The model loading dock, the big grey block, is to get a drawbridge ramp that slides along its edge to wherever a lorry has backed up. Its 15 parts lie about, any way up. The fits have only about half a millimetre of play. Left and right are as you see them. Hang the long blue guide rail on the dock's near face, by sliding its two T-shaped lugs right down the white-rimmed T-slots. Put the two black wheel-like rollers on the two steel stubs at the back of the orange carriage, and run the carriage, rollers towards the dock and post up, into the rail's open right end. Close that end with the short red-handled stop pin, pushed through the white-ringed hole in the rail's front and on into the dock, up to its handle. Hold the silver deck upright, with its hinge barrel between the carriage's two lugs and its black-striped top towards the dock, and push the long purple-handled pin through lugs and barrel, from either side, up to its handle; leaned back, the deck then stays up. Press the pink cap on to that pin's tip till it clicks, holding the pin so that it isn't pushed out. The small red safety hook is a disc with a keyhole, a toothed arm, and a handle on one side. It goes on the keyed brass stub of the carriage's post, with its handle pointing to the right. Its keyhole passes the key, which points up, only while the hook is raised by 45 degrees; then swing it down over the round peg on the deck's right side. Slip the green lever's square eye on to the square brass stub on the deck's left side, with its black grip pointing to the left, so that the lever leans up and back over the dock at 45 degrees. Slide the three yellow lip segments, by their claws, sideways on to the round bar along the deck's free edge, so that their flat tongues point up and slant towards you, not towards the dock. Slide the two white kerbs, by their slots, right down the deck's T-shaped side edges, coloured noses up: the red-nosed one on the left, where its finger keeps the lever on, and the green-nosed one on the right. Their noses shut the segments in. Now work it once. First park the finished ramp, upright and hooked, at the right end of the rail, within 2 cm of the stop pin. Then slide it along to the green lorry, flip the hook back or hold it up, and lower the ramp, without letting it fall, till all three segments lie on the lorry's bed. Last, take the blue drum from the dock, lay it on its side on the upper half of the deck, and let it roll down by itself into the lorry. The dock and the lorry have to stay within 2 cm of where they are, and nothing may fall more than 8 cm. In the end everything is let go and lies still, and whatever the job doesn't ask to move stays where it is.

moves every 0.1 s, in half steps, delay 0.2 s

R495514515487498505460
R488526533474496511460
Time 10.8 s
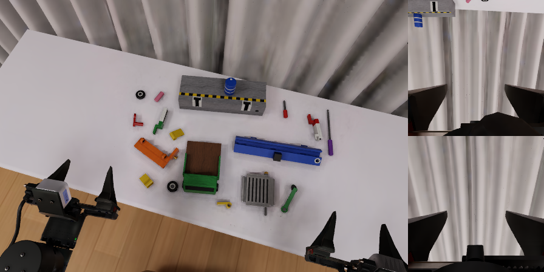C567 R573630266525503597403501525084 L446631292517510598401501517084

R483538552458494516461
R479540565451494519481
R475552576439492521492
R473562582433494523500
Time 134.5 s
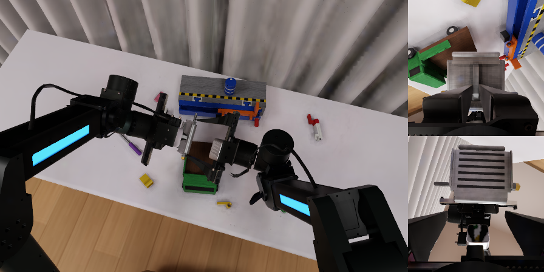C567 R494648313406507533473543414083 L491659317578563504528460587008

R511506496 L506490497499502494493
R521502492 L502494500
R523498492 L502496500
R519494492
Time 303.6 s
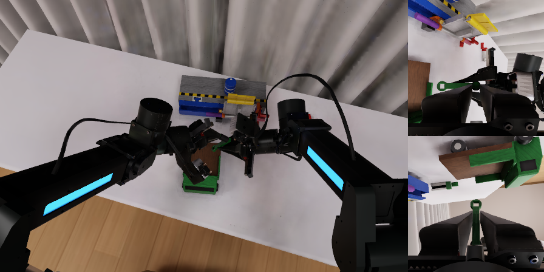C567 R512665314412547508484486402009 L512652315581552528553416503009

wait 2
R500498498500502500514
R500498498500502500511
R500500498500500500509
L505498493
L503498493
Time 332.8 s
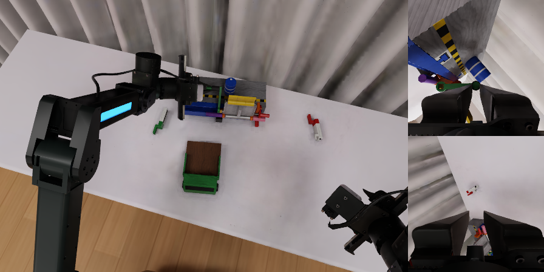C567 R585644280517571569453567443020 L508666358590536524505436577009

L496502503
L494502503
L496502503
L498502502
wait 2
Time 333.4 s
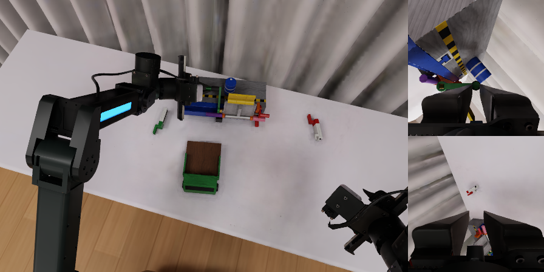C567 R585644280517571569453567443020 L507667358590536524505436577009

hold
hold
L498500500
L496502499502502500492
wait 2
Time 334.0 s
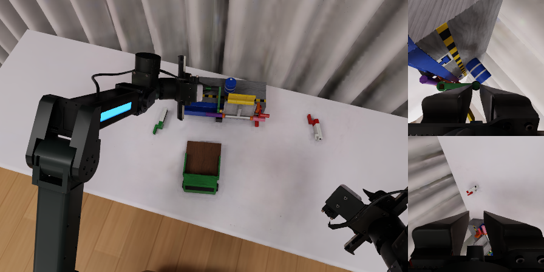C567 R585644280517571569453567443020 L507667358590537525505436577009

hold
L501500496
L501500496
hold
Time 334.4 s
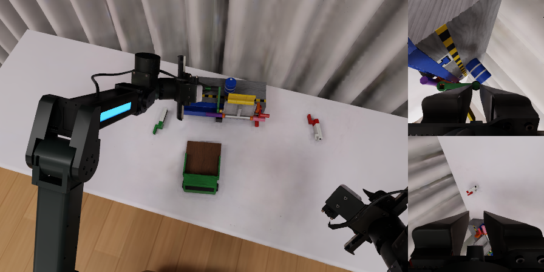C567 R585644280517571569453567443020 L507667358590537525505436576009

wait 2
L502498500
L506498499
L506498499
L506500501500500502492
L508500501
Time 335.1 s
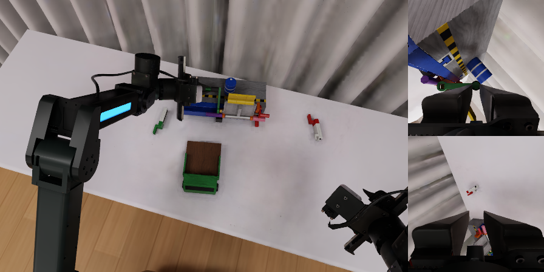C567 R585644280517571569453567443020 L507667358590536524505435576009

L510500498
L510500498
L508500501
L510498498
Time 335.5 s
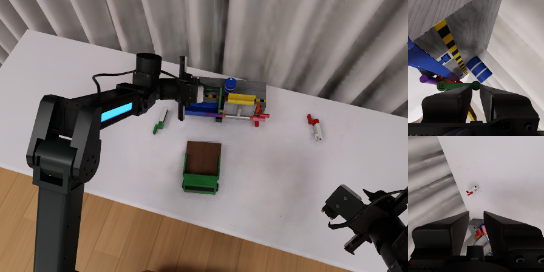C567 R585644280517571569453567443020 L508667358590536524506435576009

L511496496498500500492
L511496496
L511496496498502500492
L511496496
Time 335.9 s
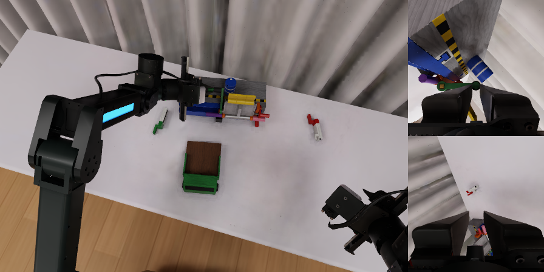C567 R585644280517571569453567443020 L509667357590536524506435576009

L509496494
L506498497500500500492
L502498500
hold
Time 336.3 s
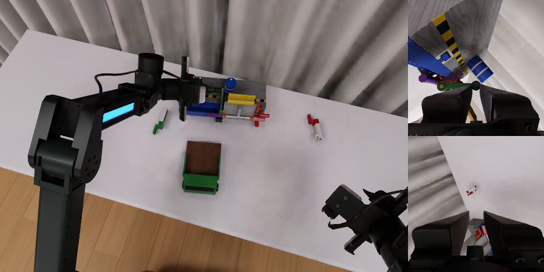C567 R585644280517571569453567443020 L509667357590537524506436576009

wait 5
L502498500500498500514
L502498500500498500512
L502498500500500500510
L495498505
L493498507
L495500505
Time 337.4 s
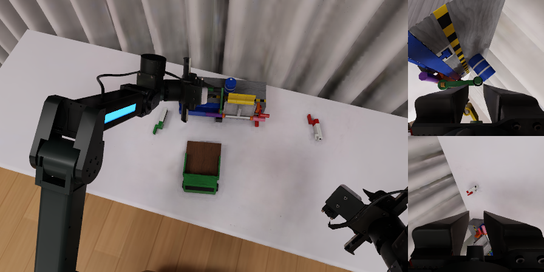C567 R585644280517571569453567443020 L510667356590537523507436577020

hold
hold
hold
hold
hold
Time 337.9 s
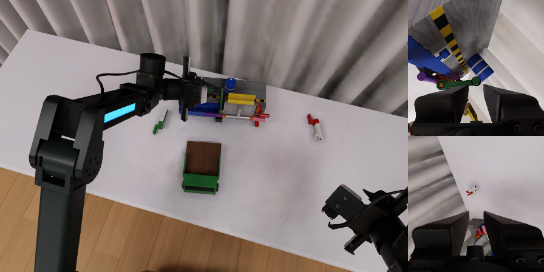C567 R585644280517571569453567443020 L510666357590537523507436576020

hold
R501504506500510510500 L485496495
R502508512502520520500 L472490491
R502514522502534534500 L456482482500496502500
R503516528504544544500 L453478474501492504500
R504518534506552552500 L439476458502482510500
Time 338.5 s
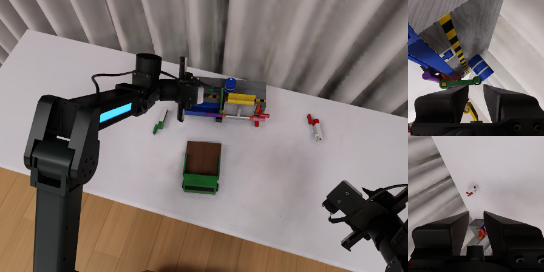C567 R585645281516572567444563446020 L506666356589538524506436577020

R505520536506558556500 L426476451503474516500
R505522538504562556500 L414470443504466520500
R505522538504564556500 L406468440504462522500
R505520538504564556500 L401468437502460522500
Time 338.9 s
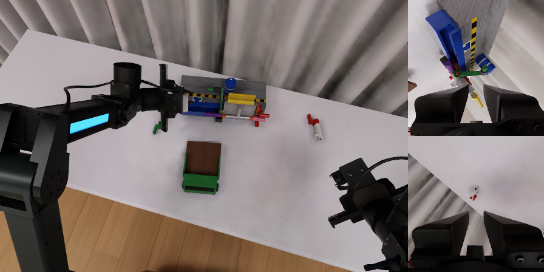C567 R586649288513576563414540470020 L494662347583544535502437578020

R505520536504566554500 L397470438502460522500
R503522538502566555500 L399472435500460522500
R503524536500566553500 L398474433498460525500
R504524534499568551500 L398476431497460525500
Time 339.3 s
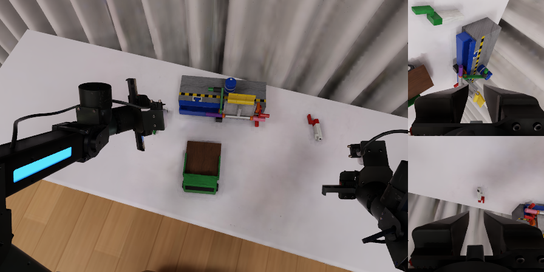C567 R586653295511580559401508507020 L475656335564555554492435576020

R502526534499568551500 L397476429496460523500
R504526534497568549500 L397478428496460523500
R504526534497570549500 L397478428494462523500
R504526534497570547500 L408480434494466521500
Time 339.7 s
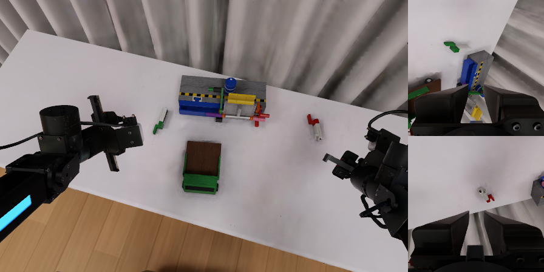C567 R587657302508583555414478546020 L456650322539563567484433573020

R502528532494570546500 L418484440493470520500
R502528532494572544500 L436488451495476517500
R504528532494572544500 L448490461496480513500
R506530531494574542500 L471496477497490507500
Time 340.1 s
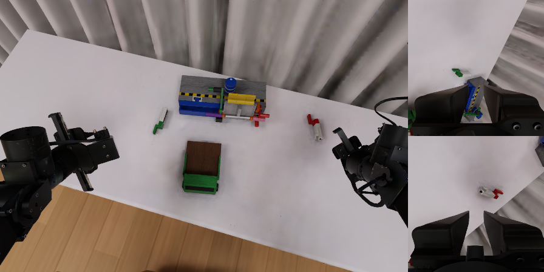C567 R587662309505586550450459576020 L439645310516569571478433570020

R505530529491574540500 L490498490
R503530530489574541500
R505532528489574539500
R505532528488576537500 L500496502
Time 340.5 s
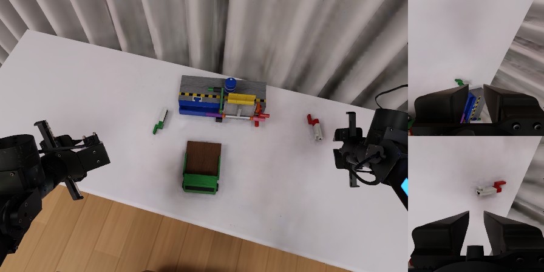C567 R587666317503589546500454589020 L434645306508571570476433571020

R503534528488576537500 L500496502
R505534528488576535500 L500496502
R506536523486578533500
R504534524483578532500
